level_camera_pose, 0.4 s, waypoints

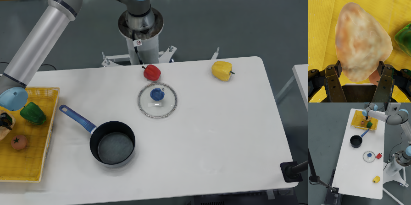R -624 954 352, 0 100 0, 95 0 30, 67. Camera 1020, -2 90 44, 100 2 0
R344738338500600500595500530067

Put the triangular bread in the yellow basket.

R344745338500600500595499530028
